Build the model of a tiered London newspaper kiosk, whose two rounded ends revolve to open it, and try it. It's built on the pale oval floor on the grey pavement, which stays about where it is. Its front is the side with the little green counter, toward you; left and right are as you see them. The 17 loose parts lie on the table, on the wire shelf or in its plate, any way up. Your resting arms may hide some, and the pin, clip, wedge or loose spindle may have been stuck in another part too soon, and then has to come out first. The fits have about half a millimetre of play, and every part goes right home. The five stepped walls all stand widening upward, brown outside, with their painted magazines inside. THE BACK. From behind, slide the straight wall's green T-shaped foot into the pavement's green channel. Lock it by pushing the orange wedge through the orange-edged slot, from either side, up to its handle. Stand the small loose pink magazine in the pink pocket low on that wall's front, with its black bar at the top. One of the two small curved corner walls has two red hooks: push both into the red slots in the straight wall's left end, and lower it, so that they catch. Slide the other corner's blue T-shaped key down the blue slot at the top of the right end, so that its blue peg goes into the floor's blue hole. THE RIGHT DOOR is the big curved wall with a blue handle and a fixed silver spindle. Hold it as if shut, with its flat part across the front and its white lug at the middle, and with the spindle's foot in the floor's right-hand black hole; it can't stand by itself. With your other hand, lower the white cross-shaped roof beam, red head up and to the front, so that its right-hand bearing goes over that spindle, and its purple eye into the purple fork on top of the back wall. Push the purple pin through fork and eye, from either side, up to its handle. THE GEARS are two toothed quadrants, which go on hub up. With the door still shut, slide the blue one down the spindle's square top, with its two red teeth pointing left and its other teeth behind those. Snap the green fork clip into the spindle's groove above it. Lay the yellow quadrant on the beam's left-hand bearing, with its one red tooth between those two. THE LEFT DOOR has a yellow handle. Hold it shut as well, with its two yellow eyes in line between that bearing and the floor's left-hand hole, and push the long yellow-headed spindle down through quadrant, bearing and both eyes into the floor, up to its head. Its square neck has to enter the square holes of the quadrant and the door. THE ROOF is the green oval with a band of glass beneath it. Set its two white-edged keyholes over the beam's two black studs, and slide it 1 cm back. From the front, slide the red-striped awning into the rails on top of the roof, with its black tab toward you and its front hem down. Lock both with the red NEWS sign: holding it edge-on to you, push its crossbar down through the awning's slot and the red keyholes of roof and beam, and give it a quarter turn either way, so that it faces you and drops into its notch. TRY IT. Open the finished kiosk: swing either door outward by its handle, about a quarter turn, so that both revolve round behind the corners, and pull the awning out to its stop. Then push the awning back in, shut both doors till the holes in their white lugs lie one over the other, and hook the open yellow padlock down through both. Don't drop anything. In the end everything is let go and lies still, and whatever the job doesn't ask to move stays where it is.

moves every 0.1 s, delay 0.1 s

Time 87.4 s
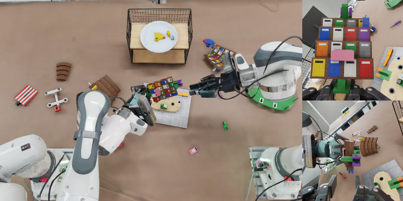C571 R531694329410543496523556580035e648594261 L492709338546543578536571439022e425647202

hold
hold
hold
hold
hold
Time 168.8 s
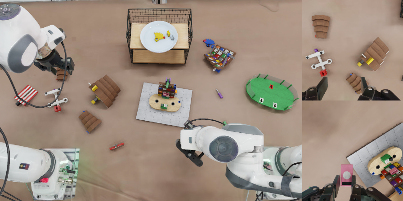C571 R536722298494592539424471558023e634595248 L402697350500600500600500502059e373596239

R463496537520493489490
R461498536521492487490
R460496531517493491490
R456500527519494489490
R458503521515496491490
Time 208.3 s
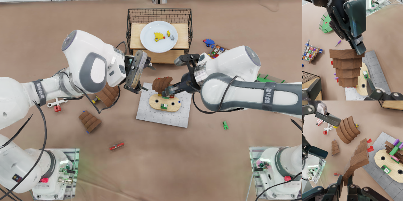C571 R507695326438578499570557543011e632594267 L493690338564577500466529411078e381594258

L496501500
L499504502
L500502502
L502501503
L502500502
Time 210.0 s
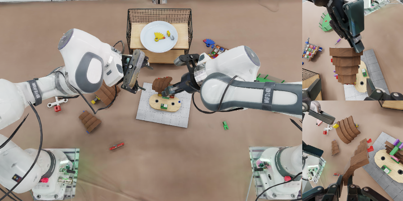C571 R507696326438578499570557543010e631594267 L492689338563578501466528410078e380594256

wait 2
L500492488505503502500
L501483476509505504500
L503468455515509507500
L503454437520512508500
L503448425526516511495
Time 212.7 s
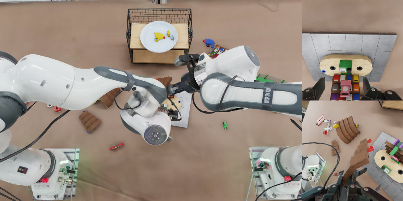C571 R507696326438578499570557543010e631594267 L506738323509587548401501517067e405609297

L504496501
L502489501503501500500
L500489500503501500500
L498491499503501501500
L496492500
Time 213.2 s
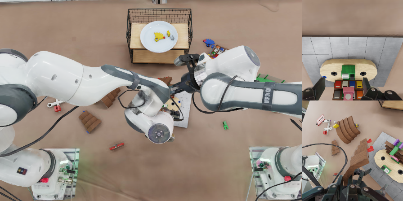C571 R507696326438578499570557543010e631594267 L508740323509588547401501517067e408612301

L496494500
L495497500
L494500499
L494503498
L496503499
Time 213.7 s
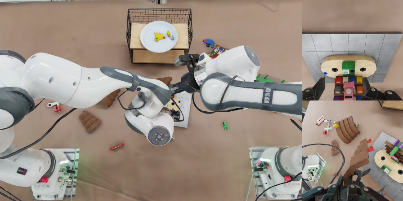C571 R507696326438578499570557543010e631594267 L508738323509586550402500518067e407611299

L497502499
hold
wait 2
R495496504493505497490
R490491507486509495490
R480485514476516491490
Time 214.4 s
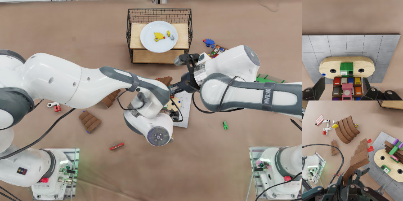C571 R506695326439579498572556540010e631594267 L507739323509586550402500518067e407611299

R471482521470520489490
R462483528469521487490 L501501498
R454485531471521487490 L501501498
R451494532472520485490 L501501498
R451502533473520484490 L501501499
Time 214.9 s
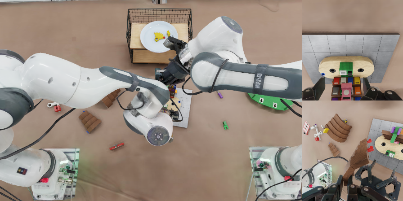C571 R498688332449585484586551502010e623596275 L507739323508587549402500517067e407611299

R452510532474520483490
R453515532475520483490
R459525528479518484490
R466533523482515486490
R474540517486512488490
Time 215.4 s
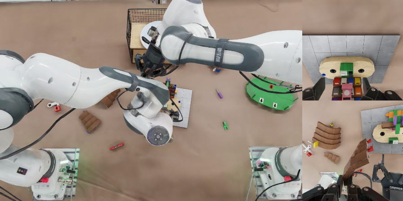C571 R484693342462587470590528467010e604605291 L507739323509587549402500518067e407611299

R480543512488510490490
R484543508490508492490
R487542505491507492490
R489541504492507493490
R490541503492507493490
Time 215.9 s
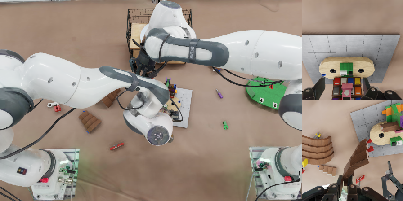C571 R478711346468587463588512453010e592617300 L507739323509587549402500518067e407611299

R493539502493506494490
R495538501493506494490
R500532500495504496490
R504526499496504497490
R505516498497503499490
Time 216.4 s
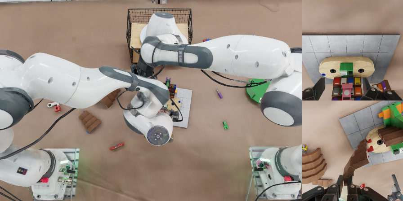C571 R478728347473587459585502448010e587625305 L507739323509587549402500518067e407611299

R505508497497503500490
R503501496498502501490
R502498495498502501490
R501497495498502501490
R501497495498502501490
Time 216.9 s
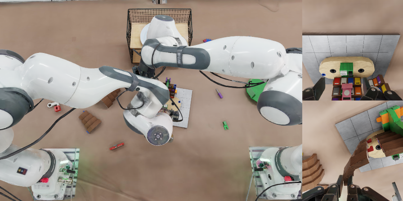C571 R480732348474588459585500447010e586627305 L507739323509587549402500518067e407611299

R501497495498502501490
R501497495498502501490
R501497495498502501490
R500496495
R501495496
R501495497
R501495498
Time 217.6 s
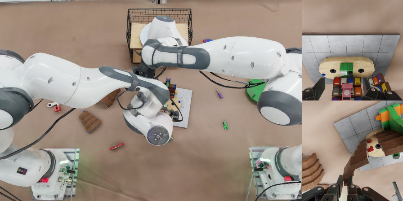C571 R480732347473587458584500446010e586626305 L507739323509587549402500518067e407611299

R501497498
hold
hold
hold
hold
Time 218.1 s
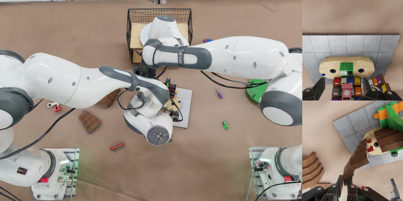C571 R480731346473587458584500445010e587625305 L507739323509587549402500518067e407611299

hold
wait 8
L502503502
L502507503
L503513506501501500500
L505518509
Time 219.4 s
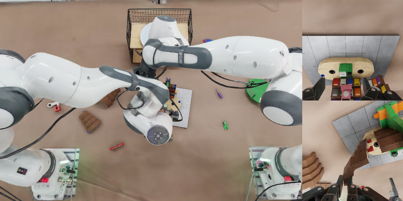C571 R480731346473587458584500445010e587625305 L506740324508587548401499517067e407611300

L508518510502502499500
L511517510502502499500
L512515510502502498500
L512513510502502498500
L512512510503501497500
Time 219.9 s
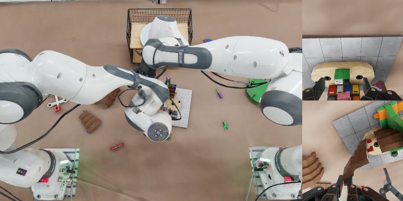C571 R480731346473587458584500445010e587625305 L505746326507588547402498518067e409615303

L512511510503501497500
L512511509503500497500
L512511509503500497500
L511510509503500497500
L511510509503500497500
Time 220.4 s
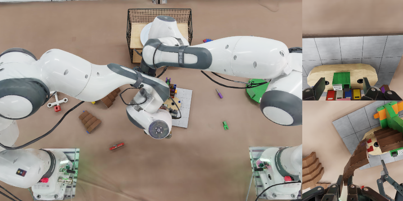C571 R480731346473587458584500445010e587625305 L506751329507588547402497520067e411618306

L511507507503500497500
L511505506503499496500
L510502504503499496500
L510500504503500496500
L509498503503500497500
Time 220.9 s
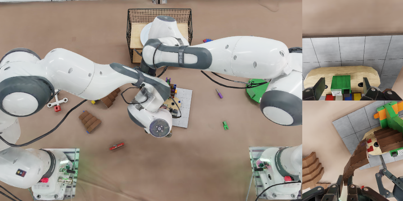C571 R480731346473587458584500445010e587625305 L506754330507588547402497519067e412620308

L509498504503500497500
L509498504503500497500
L509498503503500497500
L507499502503499497500
L505500501
L502500501
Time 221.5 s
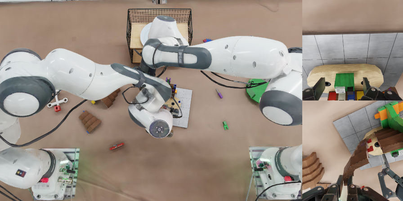C571 R480731346473587458584500445010e587625305 L509753331509587549402500519067e413621308

hold
L499500502
L499500502
hold
hold
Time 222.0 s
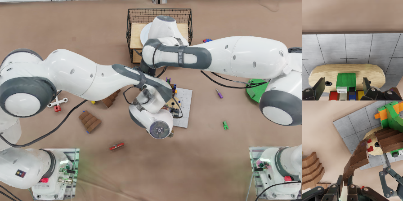C571 R480731346473587458584500445010e587625305 L509754331509587549402500519067e413621308

hold
L499499500500500501460
L499499500500500501460
L499499499500500500460
L500499499500501500460
L501499498500501500465
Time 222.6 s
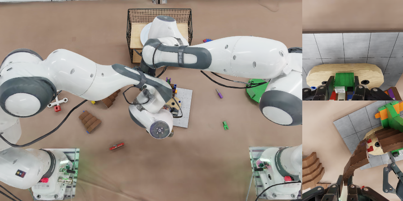C571 R480731346473587458584500445010e587625305 L508754332509586550402499519035e413621308

L501499498500501500465
L501499498500501500465
L500499498
L500499498
L500499498
L500499498
L500501498
L500503498
L500503498
L500503498
L500503498
L500503498
L500503498
L500503498
L500503498
L500503498
R502501501 L500503498
R503502501 L500503498
R506503501501500499490 L500503498
R508504502 L500503498
R509504501 L500503498
R510504501 L500503498
R509503500 L500503498
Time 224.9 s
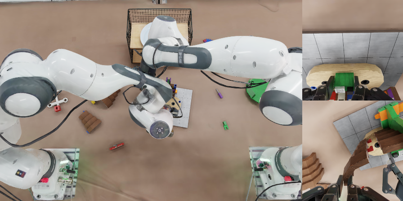C571 R480731346473587458584500446010e587625305 L508754332509586550402499519035e413621308

R508503500 L500503498
R507502500 L500503498
R507501500 L500503498
R507501500 L500503498
R507501500 L500503498
R505500500 L500503498
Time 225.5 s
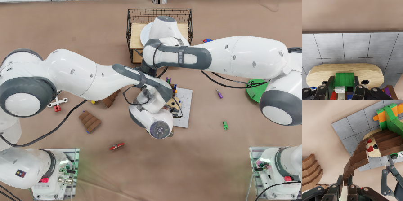C571 R482732346474587458584499446010e587625305 L508754332509586550402499519035e413621308

R503498500 L500503498
R502496499 L500503498
R502496499 L500503498
R501497499 L500503498
L500503498
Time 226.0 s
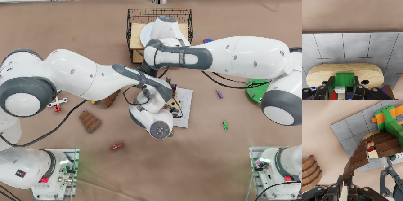C571 R482732347473587459584500445010e587625305 L508754332509586550402499519035e413621308

L500503498
L500503498
L500503498
L500503498
L500503498
R499500500 L500503498
R500500500 L500503498
R501500500 L500503498
R503500500 L500503498
R503500500 L500503498
R504500500 L500503498
R504499500 L500503498
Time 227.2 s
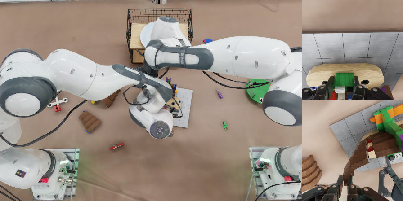C571 R483732346473587459584500445010e588624305 L508754332509586550402499519035e413621308

R503499500 L500503498
R503498500 L500503498
R502498500 L500503498
R502498500 L500503498
R502498500 L500503498
R502499500 L500503498
L500503498
L500503498
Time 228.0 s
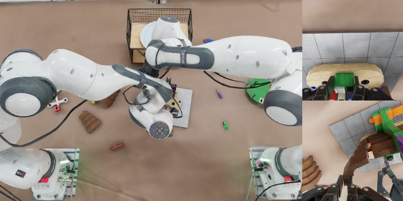C571 R484732346474587459584500445010e588623304 L509754332509586550402499519035e413621308

L500503498
L500503498
R501500499 L500503498
R504500498 L500503498
R506500498 L500503498
R507500498 L500503498
R508499498 L500503498
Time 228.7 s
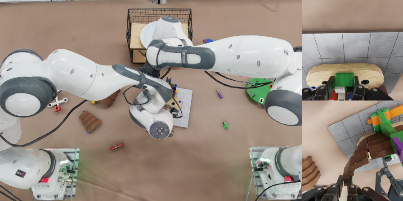C571 R485732346474587459584500446010e589623304 L509754332509586550402499519035e413621308

R508499498 L500503498
R506499498 L500503498
R505500499 L499503498
R505500499 L499503498
R504500499 L499503498
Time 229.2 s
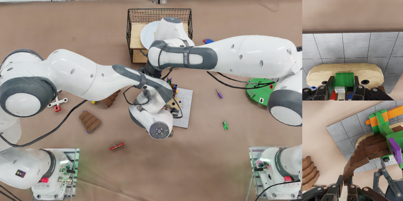C571 R487732346474588460584500446010e590621304 L509754332510586550402499520035e413621308

R504500499 L499503498
R504500499 L499503498
R504500499 L499503498
R504500499 L499503498
R503501499 L498503499
R503501499 L498503499
R502501500 L498503500
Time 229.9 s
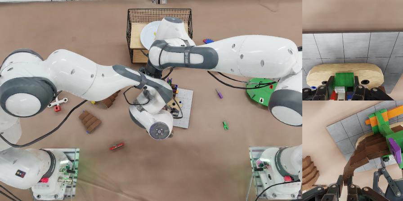C571 R487732346473587459584500445010e590621304 L509754331510586550402499520035e413621308

R502501500 L498503500
R502503500 L498503500
R502506500 L497503500
R502508500 L498503500
R502510500 L498503500
R502513500501500499490 L498503500
R502515500 L498503500
R502515500 L498503500
R502513500 L498503500
R502512500 L498503500
R502512500 L498503500
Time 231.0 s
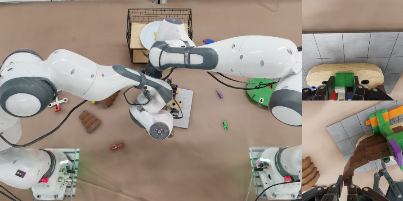C571 R487732346472587460583501445010e590621304 L509754331510586550402500520035e413621308

R502512500 L498503500
R502512500 L498503500
R502512500 L498503500
R502512500 L498503500
R502512500 L498503500
R502512500 L498503500
R502512500 L498503500
R502512500 L498503500
R502512500 L498503500
R502512500 L498503500
R502512500 L498503500
R502512500 L498503500
R502512500 L498503500
R502512500 L498503500
R502512500 L498503500
R501513500 L498503500
R500514501 L498503500
R498515501 L498503500
R498515501 L498503500
R497516501 L498503500
R497516501 L498503500
R497516501 L498503500
R497516501 L498503500
R497516501 L498503500
R497516501 L498503500
R497516501 L498503500
R497516501 L498503500
R497515501 L498503500
R497515501 L498503500
R497515501 L498503500
R497516501 L498503500
R496517501 L498503500
R496518501 L498503500
R495520502 L498503500
R494521502 L498503500
R493521502 L498503500
R493521502 L498503500
R493521502 L497503500
R493521502 L498503500
R493521502 L498503500
R493521503 L498503500
R493521503 L498503500
R493521503 L498503500
R493521503 L498503500
R493521503 L497503500
R493521503 L498503500
R493521503 L498503500
R493521503 L498503500
R493521503500500498522 L498503500
R493521503500500498522 L498503500
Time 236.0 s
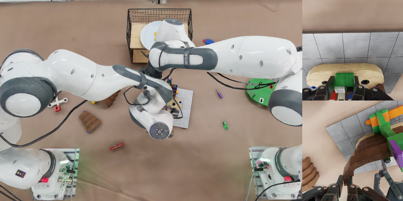C571 R487733345472587460583501445010e590621304 L509754331510586550402500520035e413621308

R493521503500500498522 L498503500
R491518503501500498511 L498503500
R489511504 L498503500
R488503505 L497503500
R489498504 L498503500
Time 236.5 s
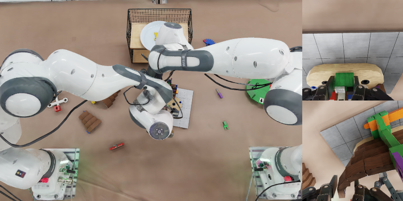C571 R487739345474587459583499444032e589624305 L509754331510586550402500520035e413621308

R494497503 L497503500
R498498502 L498503500
L498503500
L498503500
L498503500
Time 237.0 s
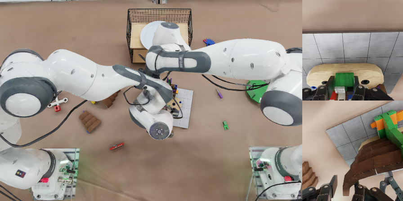C571 R485739346474588461584500445032e587625305 L509754331510586550402500520035e413621308

L498503500
L498503500
L497503500
L498503500
L498503500
L498503500
L497503500
R502498499 L497503500
R502497499 L498503500
R504496498499500501500 L498503500
R505494498 L498503500
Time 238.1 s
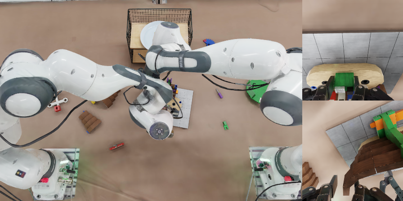C571 R485738346474588460583500445032e587625305 L509754331510586550402500520035e413621308

R507491497 L498503500
R508489497 L498503500
R507486496 L498503500
R507483496499500502500 L498503500
R507483496 L497503500
R507485495 L498503500
R507488495 L498503500
R507491495 L498503500
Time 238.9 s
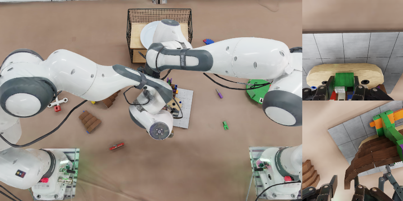C571 R485735347474588461583500445032e588624304 L509754331510586550402500520035e413621308

R508493494 L498503500
R508494494 L498503500
R508495494 L498503500
R506495494 L498503500
R503497495 L498503500
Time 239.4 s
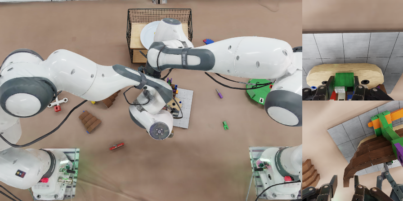C571 R486734347474588460583500445032e589622304 L509754331510586550402500520035e413621308

R500498496 L498503500
R498500498 L498503500
R497501500 L498503500
R497502502 L498503500
R498502502 L498503500
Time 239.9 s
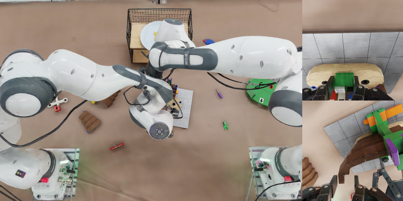C571 R488733345473587459583499444032e590621303 L509754331510586550402500520035e413621308

R498502503 L498503500
R498502502 L498503500
R498502502 L498503500
R498502501 L498503500
R498502501 L498503500
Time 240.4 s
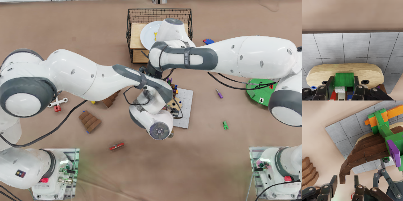C571 R487733345473587460583500445032e590621303 L509754331510586550402500520035e413621308

R499502501 L498503500
R499502501 L498503500
R499502501 L498503500
R499502501 L498503500
R499502501 L498503500
L498503500
L498503500
L498503500
L498503500
L498503500
R498499501500500501467 L498503500
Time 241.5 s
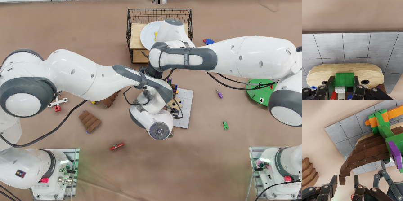C571 R487734345473587460583500445032e590621304 L509754331510586550402500520035e413621308

R498499501500500501467 L498503500
R499499500500500500469 L498503500
R500500500500500500485 L498503500
R500500500500500500489 L498503500
R500500500500500500489 L498503500
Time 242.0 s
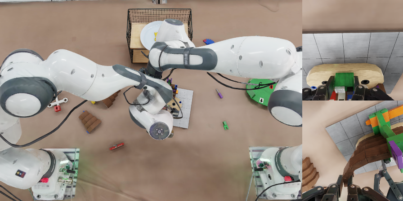C571 R487733345472587460583501444011e590621304 L509754331510586550402500520035e413621308

R500500500500500500489 L498503500
L498503500
L498503500
L498503500
L498503500
L497503500
L498503500
L498503500
L498503500
R500503500 L498503500
R500507500 L498503500
R500509500 L497503500
R500512500 L498503500
R500511500 L498503500
R500511500 L498503500
R501511500 L498503500
R501511500 L498503500
R501511500 L498503500
R501511500 L498503500
R501511500 L498503500
R501511500 L498503500
R501511500 L498503500
R501511500 L498503500
R500507500 L498503500
R500504500 L498503500
R499501500500500500490 L498503500
R499499500 L498503500
R499499500500500501514 L497503500
R499499500500500501511 L498503500
R499499500500500500511 L498503500
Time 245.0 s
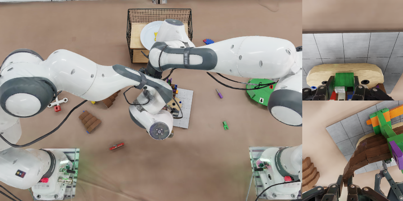C571 R487734346472587460583501444015e590621304 L509754331510586550402500520035e413621308

L498503500
R499498500 L498503500
R499497500 L498503500
R499497500 L498503500
R499497500 L498503500
L498503500
L498503500
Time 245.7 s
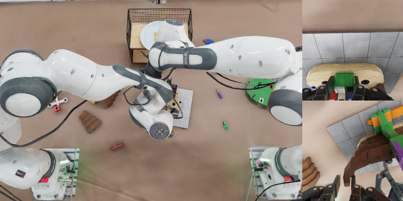C571 R486734346471587460583502444022e590621304 L509754331510586550402500520035e413621308

L498503500
R501500499499500500510 L498503500
R501500499499500500510 L498503500
R501500499499500500509 L498503500
L498503500
L498503500
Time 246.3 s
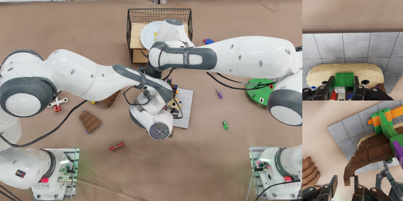C571 R486733346471587460583502444031e590621304 L509754331510586550402500520035e413621308

L498503500
L498503500
L498503500
L498503500
L498503500
L498503500
L498503500
L497503500
L498503500
L498503500
L498503500
L497503500
L498503500
L498503500
L498503500
L499501500499499500524
L500500500500500500524
L500500500500500500524
L500499501500500500519
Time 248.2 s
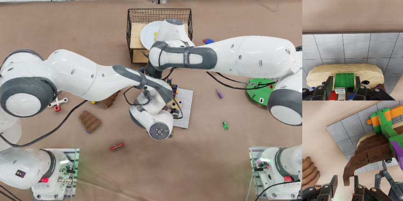C571 R486733346471587459583501444031e590621304 L509755330510586550402499521053e414621308

L500496505501499500506
L500492508
L500490510
L500491510
L500491510
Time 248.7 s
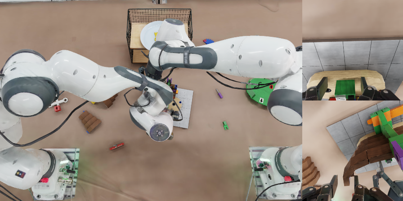C571 R486733346471587459583502444031e590621304 L509756329510587549402499521059e414622308

L500491508
L500491505
L499492503
L498494501
L497496500
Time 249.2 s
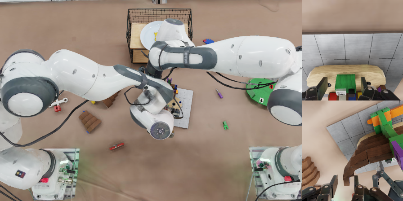C571 R486733346471587459583502444031e590621304 L510754331510586550402500520059e414622308

L496498499
L496501498
L496502497
L496502497
L497501498
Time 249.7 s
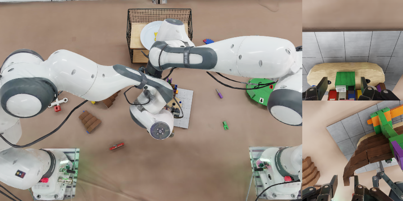C571 R486733346471587459583502444031e590621304 L510754331510586550402500520059e414621308

hold
hold
hold
hold
hold
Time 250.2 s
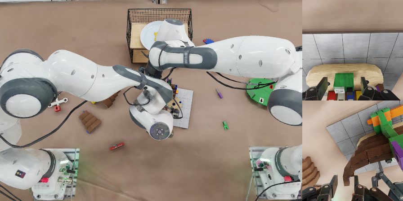C571 R486733346471587459583501444031e590622304 L509754331509586550402499520059e414621307

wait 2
R501497501 L500497498
R502494502 L500494497
R504489505 L499488493
R506484507 L499482490
R511473512 L497470483
R516463516 L495460478
